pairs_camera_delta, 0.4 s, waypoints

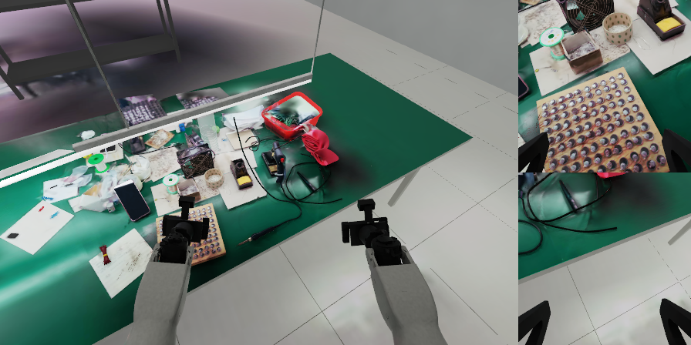R 325 167 837, 5 -16 99, 99 -11 -7, 89. L -227 155 837, -8 -19 98, 99 11 10, 89. Base. Camera 950, 1 -66 -75

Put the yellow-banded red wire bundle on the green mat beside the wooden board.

R: position x=+0 y=+0 z=+0 grip=-1 | L: position x=+0 y=+0 z=+0 grip=-1 | base forward=+17 left=+4 turn_left=-1.6
